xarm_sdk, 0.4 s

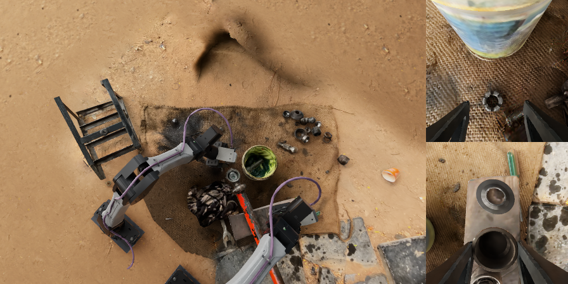R 445 -290 180, 33 -24 -91, -58 -81 1, 42. L 490 22 60, 29 -58 -76, -89 -46 1, 55. Camera 301 -58 1100, 20 16 -97, 63 -77 0
right.set_servo_cartesian([445.3, -290.4, 180.3, 179.7, -23.9, -35.5])
right.set_gripper_position(398)
left.set_servo_cartesian([490.0, 22.3, 59.9, 179.2, -40.7, -62.1])
left.set_gripper_position(518)

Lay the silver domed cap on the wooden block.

right.set_servo_cartesian([444.4, -289.6, 168.4, 179.8, -23.6, -35.6])
right.set_gripper_position(352)
left.set_servo_cartesian([496.0, 20.7, 32.9, 182.7, -41.3, -63.6])
left.set_gripper_position(521)
